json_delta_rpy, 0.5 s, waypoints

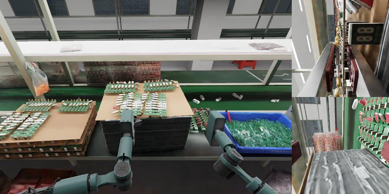R 729 -324 190, 98 -3 -22, -22 1 -98, 85. L 670 81 279, 100 0 0, 0 0 -100, 11. Base. Camera 157 1 715, 83 1 -56, 0 -100 -1

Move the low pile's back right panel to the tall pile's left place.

{"right": {"position": {"x": 0.1, "y": 0.1, "z": 0.8}, "rotation": {"roll": 0.0, "pitch": -0.2, "yaw": 0.1}, "grip": 1.00}, "left": {"position": {"x": -9.0, "y": -0.4, "z": 3.8}, "rotation": {"roll": -0.1, "pitch": 0.8, "yaw": -0.3}, "grip": 0.26}}
